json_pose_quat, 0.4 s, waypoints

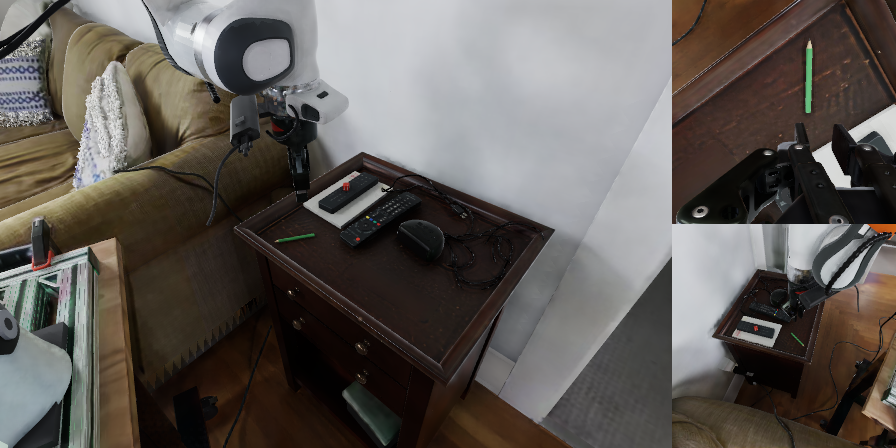R 458 188 125, 0 1 -100, 26 97 1, 26. Camera 274 -357 522, 32 69 -64, 89 -45 -3
{"arm": {"position": [0.458, 0.188, 0.125], "rotation": [0.001, -0.131, -0.991, -0.003], "gripper": 0.026}}

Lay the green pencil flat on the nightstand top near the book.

{"done": true}
